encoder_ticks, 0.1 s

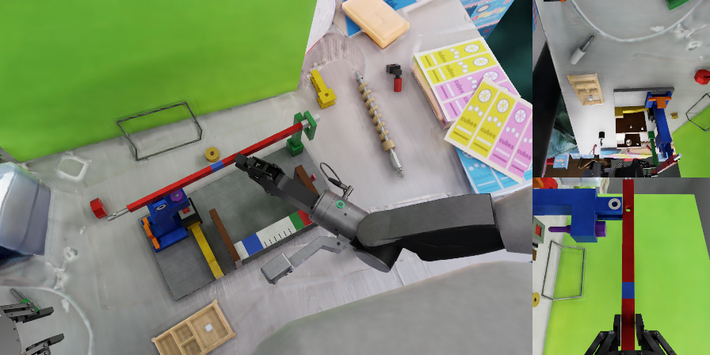R joints 34 43 -97 -97 -33 29 -38, 403 6 190, 78 62 -1, 1 0 100, 16. L joints -53 104 86 -103 136 19 61, 240 337 242, 11 -71 -69, 99 14 1, 32. Camera 117 64 928, 32 -11 -94, -32 -95 0
2437,2537,943,945,1671,2381,1612,16,1442,3226,3023,881,3592,2263,2741,32

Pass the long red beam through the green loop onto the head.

2434,2533,941,953,1673,2378,1611,0,1442,3226,3023,881,3592,2263,2741,34
